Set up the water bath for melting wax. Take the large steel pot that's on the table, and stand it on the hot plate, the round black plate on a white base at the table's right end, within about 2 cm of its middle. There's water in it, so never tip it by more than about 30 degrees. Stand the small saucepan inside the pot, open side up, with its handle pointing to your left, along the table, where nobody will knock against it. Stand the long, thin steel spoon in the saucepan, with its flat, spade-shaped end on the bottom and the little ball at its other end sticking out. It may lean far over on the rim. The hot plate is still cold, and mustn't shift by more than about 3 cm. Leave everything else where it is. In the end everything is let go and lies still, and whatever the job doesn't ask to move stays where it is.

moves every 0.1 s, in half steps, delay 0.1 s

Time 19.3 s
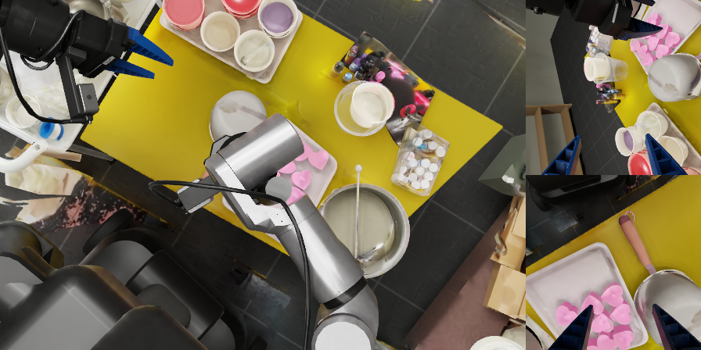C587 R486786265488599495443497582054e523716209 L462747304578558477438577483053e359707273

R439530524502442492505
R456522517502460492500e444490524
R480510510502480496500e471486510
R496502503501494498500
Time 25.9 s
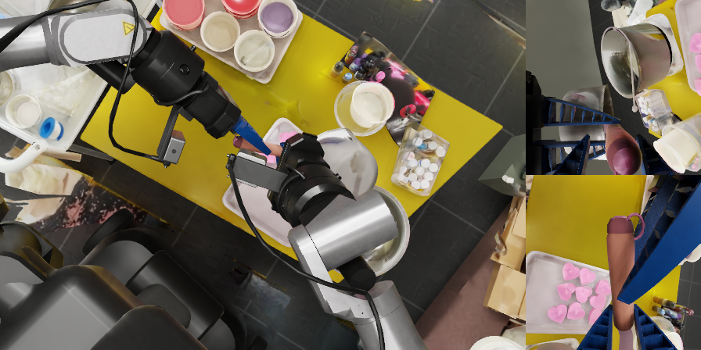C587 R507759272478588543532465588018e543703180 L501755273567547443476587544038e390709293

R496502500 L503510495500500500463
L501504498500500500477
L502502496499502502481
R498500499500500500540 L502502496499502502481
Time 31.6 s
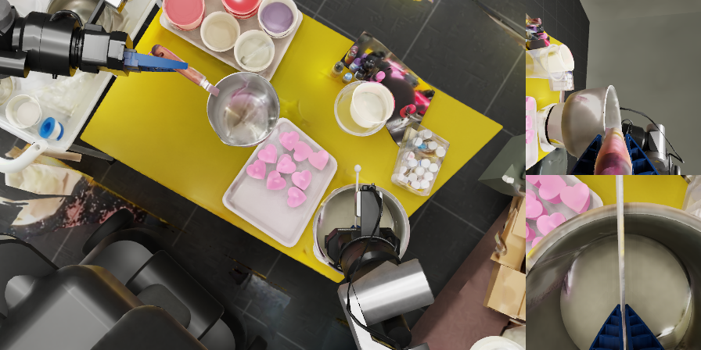C587 R541795239500595530600500499003e552713156 L473747301598514486512401491019e362707276

R509392513 L592522411503508499490
R546402502510500498498 L592524411502508501490
R578422487514498498498e499496446 L591524409501510503490
R606444469513502500498 L590520410501508503490
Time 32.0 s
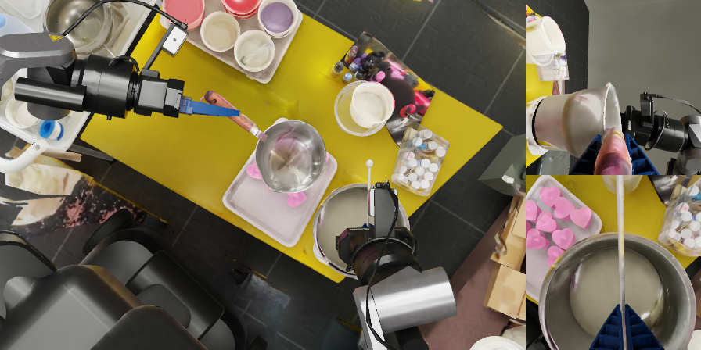C587 R546778239500594533600500501003e551709153 L492753284597515481513401489019e370710284

R613454464514502503498 L588520414502508501490
R599466466513502502498 L580520419499508502490
R575474474511502501498 L573520427
R537486489 L566512432e572540530
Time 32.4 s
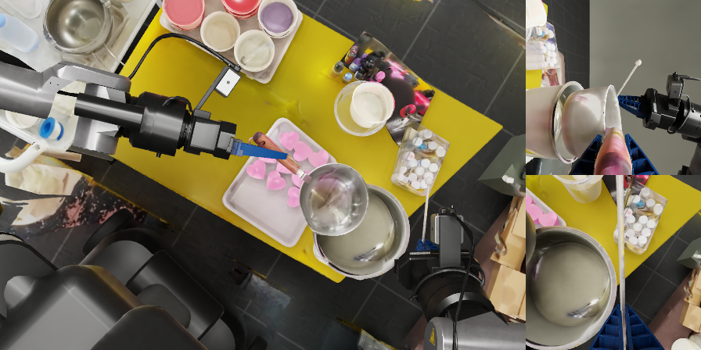C587 R566769233499591542600500502003e550710143 L510757268596516477513402486019e384716293

R513494495 L565512436e582524524
L551508445
L535504459
L517502484
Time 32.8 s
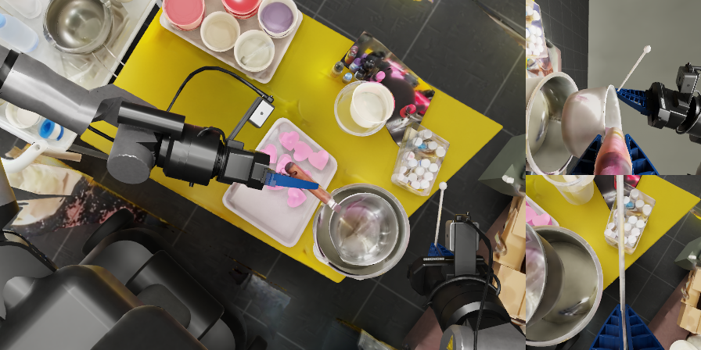C587 R569768232500590543600500501003e550710141 L521759257596516477513402488019e397720297

L505500494
L501500503
hold
hold
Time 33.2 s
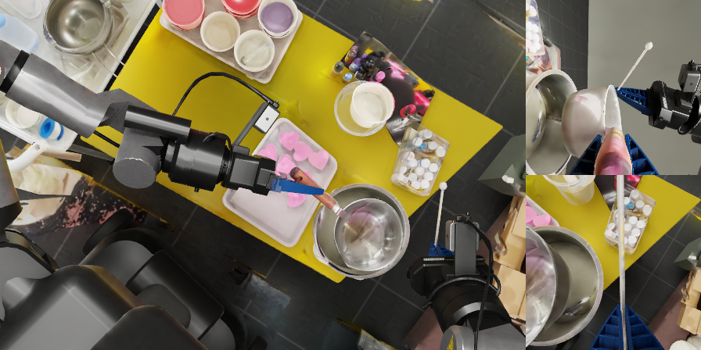C587 R569768232499590543600500501003e550710141 L522759255596516476513402488019e401721298

L501514503
L502530501
L499556502
L499574502
L499584502
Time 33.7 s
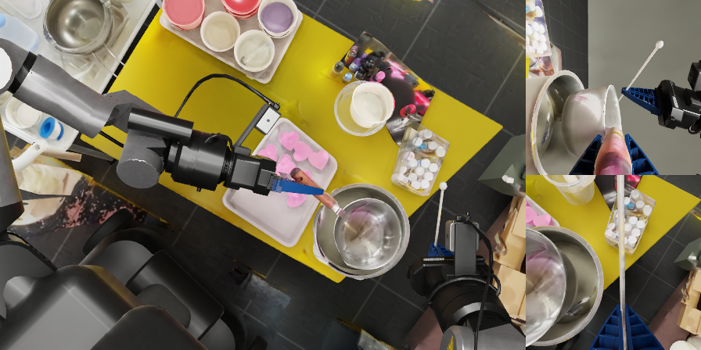C587 R569768232499590543600500501003e550710141 L523766255596515476512402486019e402725298

L497584501
L497564501
L497548501
L500528500
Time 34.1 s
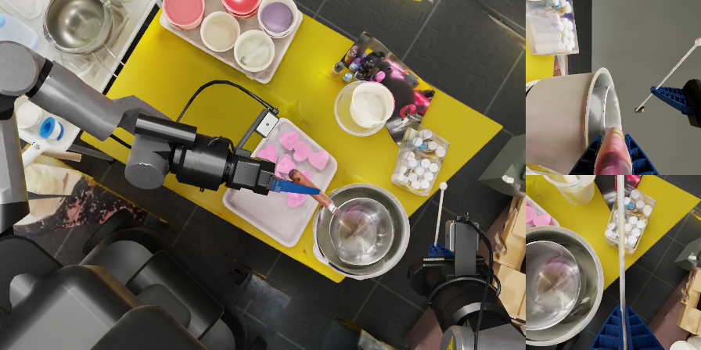C587 R569768232499590543600500501003e550710141 L522780256596516476513402487019e404735299

L500520500
L500510500500500500532
L497506501500500500532
L497506501500500500526
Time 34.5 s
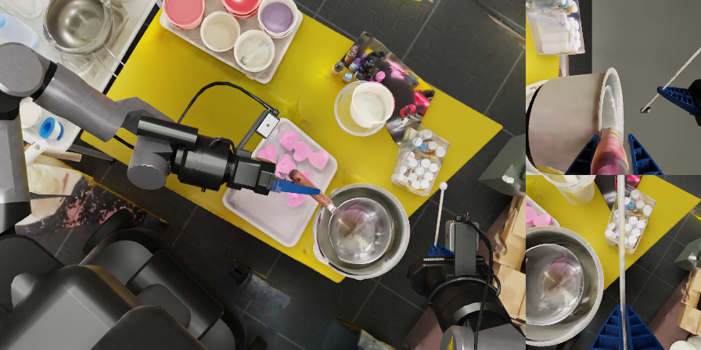C587 R569768232499590543600500501003e550710141 L523783256596515476513402487034e405737299

L497508501499500502507
R481502511 L478502505
R464504523 L457498510
R435508542 L425492521
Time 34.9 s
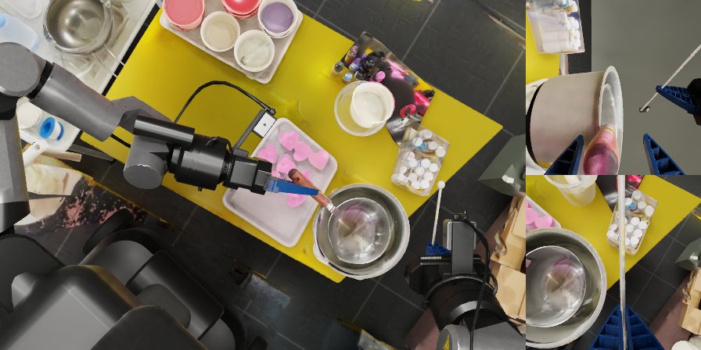C587 R567768233499590543600501500003e550710142 L520782256596515476512402487050e402736298

R419510552 L405486527
R408510557503498499498 L392474539
R408510556 L387464545
R425510544 L407468541
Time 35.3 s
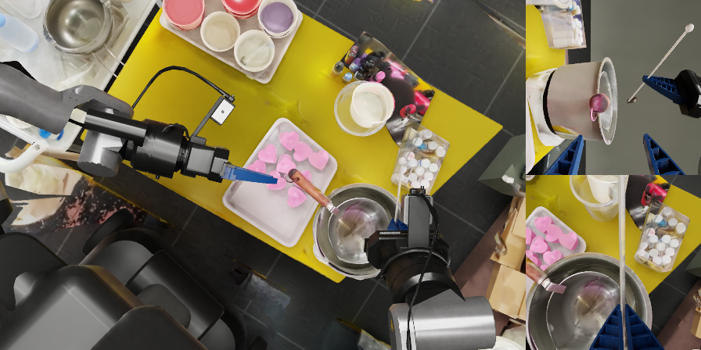C587 R551770243500590544600501499003e551709148 L501777262596515476512401488050e385727295

R444506533 L429476532
R474502516 L464488516
R490500506 L488500507
hold
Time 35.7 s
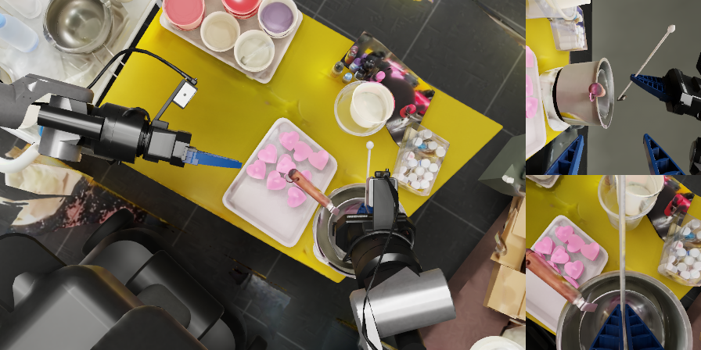C587 R542771249499590544600500501003e551709154 L489772267596516476513402487050e374717289

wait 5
R502514501
R500528500
R495556496
R494572495
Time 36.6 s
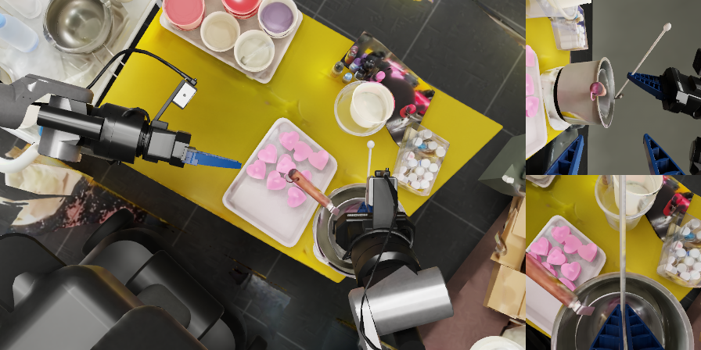C587 R542775249500589545600500500003e551710154 L489772267596516476513402487050e373717289

R495580491
R495576493
R495560491
R494544490e506528496
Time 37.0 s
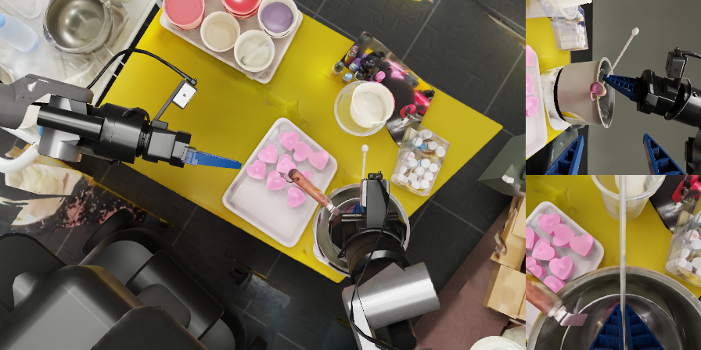C587 R542789249500589545600500500003e552715155 L489772267596516476513402487050e373717289

R496528494e504522495
R494520495
R496510498500498500520
R497506496500498500520
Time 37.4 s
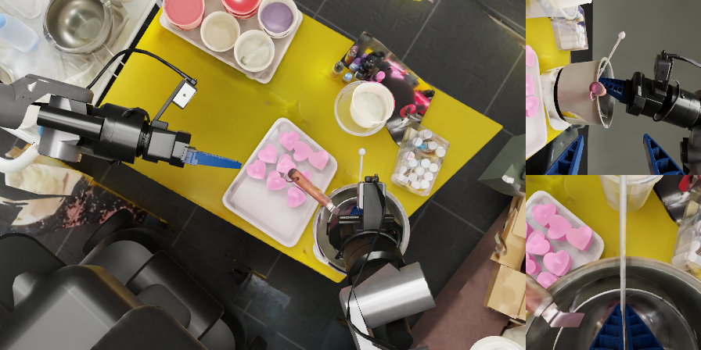C587 R542794248500590545600500500005e553718155 L489772267596516476513402487050e373717289

R498504499500500500515
R498504499
R499484488
R498462477
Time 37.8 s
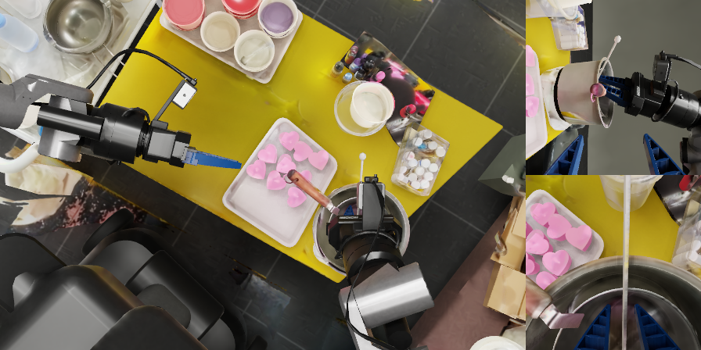C587 R541794247500590544600500500021e553717154 L489772267596516476513402487050e373717289

R503428466
R502408459
R511390450503500499524
R515384443503500499524
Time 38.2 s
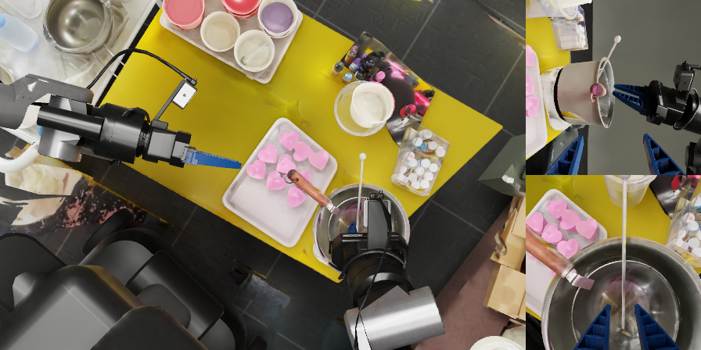C587 R541780239499590544600501501026e551712146 L489772267596516476513402487050e373717289

R517400451503500499529
R514422462503500499517e487488463
R511458483501502498509e495500482
R504488495
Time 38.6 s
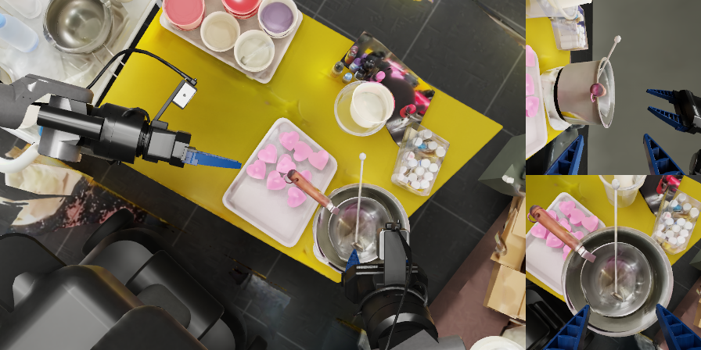C587 R544762230499590544600500501059e548707136 L489772267596516476513402487050e373717289

hold
hold
hold
hold
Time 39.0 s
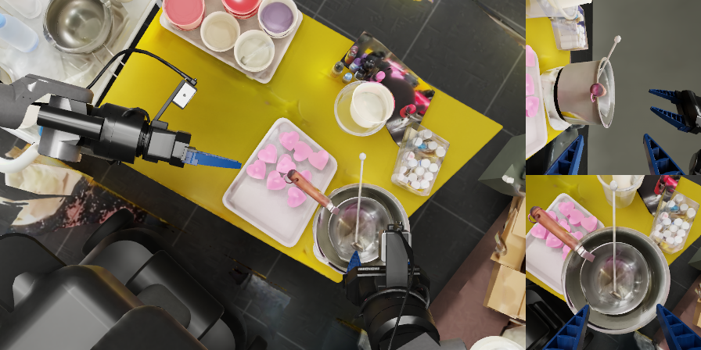C587 R544762230500590544600500501060e548707136 L489772267596516476513402487050e373717289

hold
hold
hold
hold
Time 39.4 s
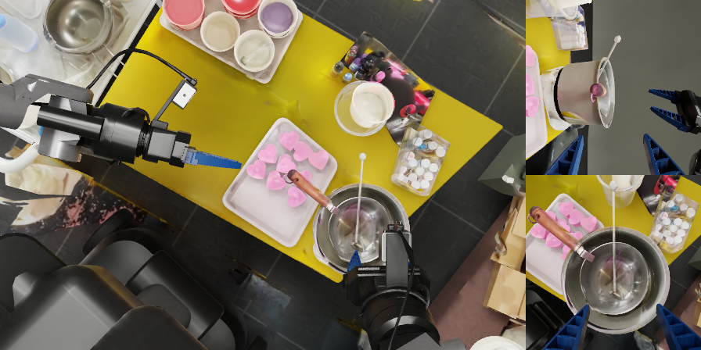C587 R544762230500590544600500501060e548707136 L489772267596516476513402487050e373717289

hold
hold
hold
hold
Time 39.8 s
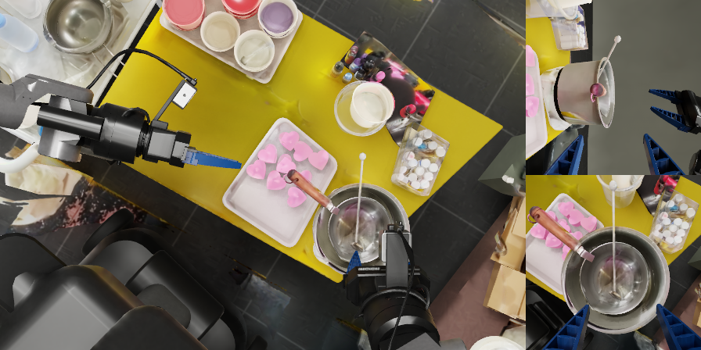C587 R544762230500590544600500501060e548707136 L489772267596516476513402487050e373717289

hold
hold
hold
hold
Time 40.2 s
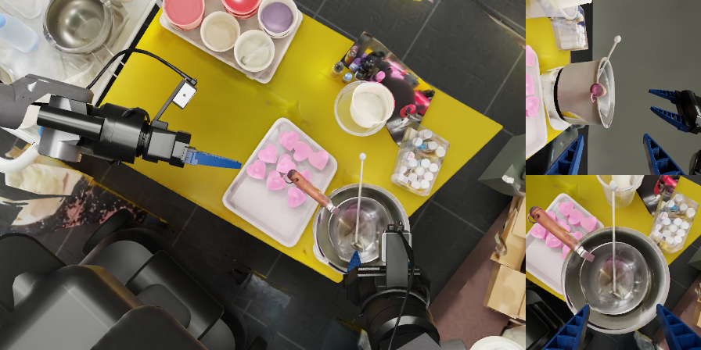C587 R544762230500590544600500501060e548707136 L489772267596516476513402487050e373717289

done
